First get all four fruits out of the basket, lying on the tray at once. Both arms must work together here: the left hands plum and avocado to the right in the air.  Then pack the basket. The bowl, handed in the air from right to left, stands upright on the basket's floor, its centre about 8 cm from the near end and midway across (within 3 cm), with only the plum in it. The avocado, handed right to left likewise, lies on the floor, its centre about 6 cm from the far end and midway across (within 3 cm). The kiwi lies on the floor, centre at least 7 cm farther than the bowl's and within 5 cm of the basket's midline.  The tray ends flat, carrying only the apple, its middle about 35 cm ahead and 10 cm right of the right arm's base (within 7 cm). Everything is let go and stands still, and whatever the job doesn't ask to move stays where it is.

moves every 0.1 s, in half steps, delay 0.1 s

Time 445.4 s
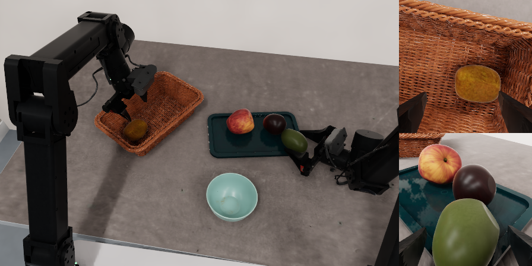C551 R571672386430528565568500573081 L461654400519598496452506413070

L487504492490498503500
L492504489492498501500
L497502490
L497502490
L497502490
L497502490
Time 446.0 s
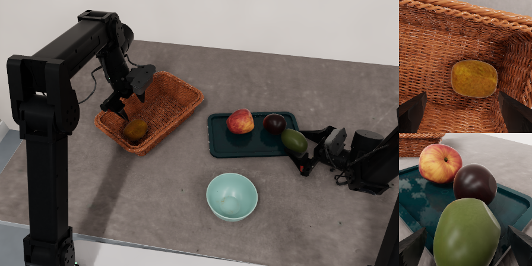C551 R570672386430528565568501573081 L460654400517598494452503412070

L499500492
L501500496
hold
hold
hold
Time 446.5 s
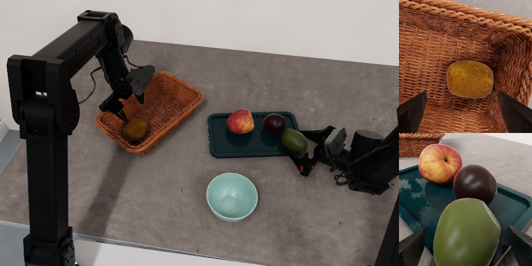C551 R570672386430528565568501573081 L459654399517598492453501412070

hold
hold
R502498498 L500500500500494500512
R503496495 L498500500500490500512
R507494493 L498500498500478500508
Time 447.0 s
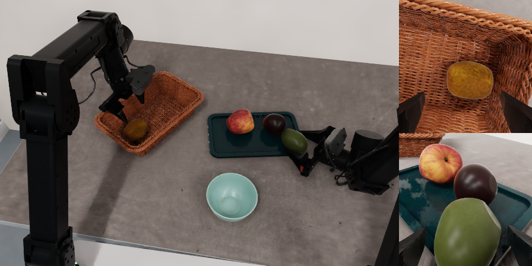C551 R570672386429528565568501573081 L459654398517598492454500411077

R511492492 L498498498502468500500
R514488488 L498494500502460500500
R518486483 L498494502502456500500
R522482481 L498496500502454500500
R524482481 L498496500502454500500
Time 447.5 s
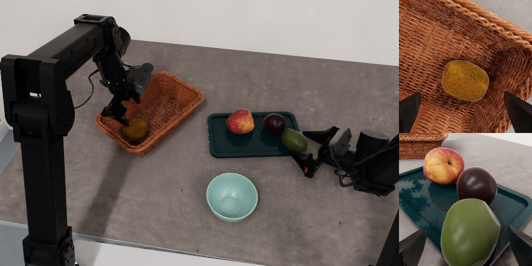C551 R572670383429528565568502573081 L458655397518598495479499402082

R521480479500498498500 L498496502504454499500
R521482479497498496500 L496496503504456499500
R521484479495498493500 L496496503504456499500
R519488477493498491500 L497496505502454502500
R521488479488498488500 L495496505502454502500
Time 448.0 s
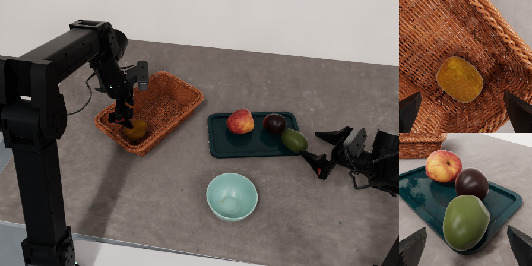C551 R578665379430532565568501573081 L458655395519598500514498401082

R522490481488498486500 L495496505504456501500
R514496488490500489500 L497496505504472501500
R512500486490500489500 L497496506505472503500
R513498490492500489500 L497496505505472503500
R513494492494500489500 L497494505505472503500
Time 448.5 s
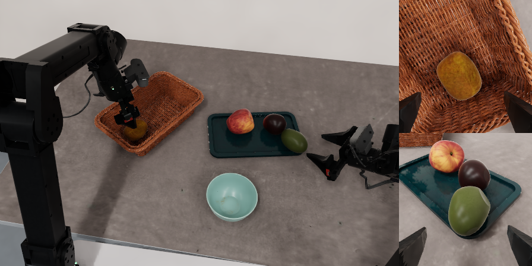C551 R581663375433542561568502574081 L457655395517598504540497409082

R513496492492500489500 L497494505504468501500
R515494492492500489500 L497496505504462501500
R511496492495500493500 L497496505504458501500
R509498495497500494500 L497494505505456503500
R506498499 L497494505505456503500
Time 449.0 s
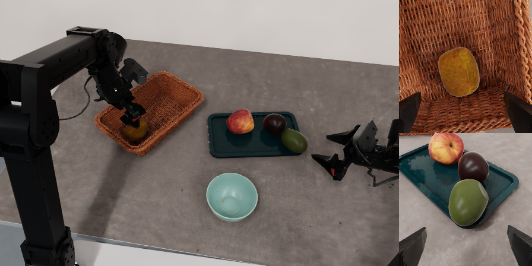C551 R584662373436550558568502573081 L456655394515599508564497423082

R506496501 L495494505505458503500
R504498501 L495496507506468503500
R505498503 L495496509506478503500
R505496503 L499494508506488501500
R505496503 L499494508506496501500
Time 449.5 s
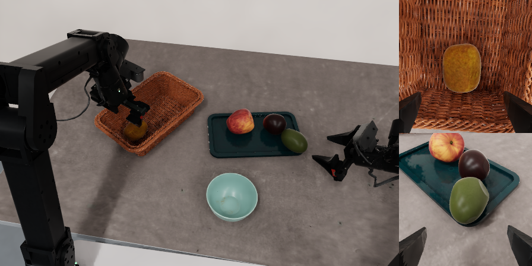C551 R584662373436551558568502574081 L456655393511599511581497442082

L499494508506498503500
L499494510506500503500
L499494510506500503500
L499494506
L499496504
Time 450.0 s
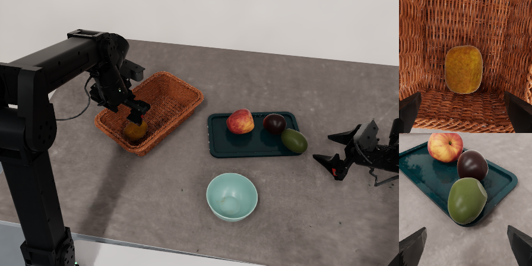C551 R584662373436551558568501573081 L456655394510599513582499443082

hold
hold
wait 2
L502510500
L504520501
L506538503
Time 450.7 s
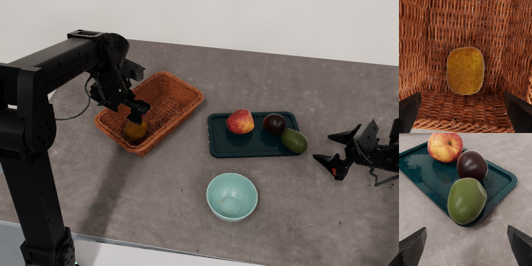C551 R584662373436551558568501573081 L456655394510599514582500443082

L509554507500498500500
L507564509
L508564513
L506554511
L505546509
